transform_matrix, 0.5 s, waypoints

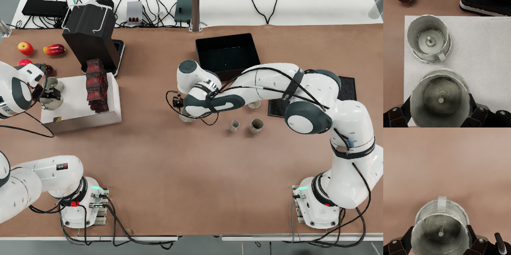R 384 48 74, -1 2 -100, -15 -99 -2, 76. L 377 664 207, 25 0 -97, 14 -99 4, 76. Camera -191 18 1187, 40 1 -92, 0 -100 -1
right matrix: 0.988 -0.152 -0.008 0.384 -0.152 -0.988 0.017 0.048 -0.010 -0.015 -1.000 0.074; gripper: 0.076
left matrix: 0.958 0.135 0.251 0.377 0.141 -0.990 -0.003 0.664 0.248 0.039 -0.968 0.207; gripper: 0.076

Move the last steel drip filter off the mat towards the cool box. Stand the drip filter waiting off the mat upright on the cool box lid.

right matrix: 0.990 -0.139 -0.005 0.380 -0.139 -0.990 -0.003 0.056 -0.004 0.004 -1.000 0.071; gripper: 0.036
left matrix: 0.959 0.143 0.245 0.365 0.139 -0.990 0.031 0.683 0.247 0.004 -0.969 0.193; gripper: 0.036
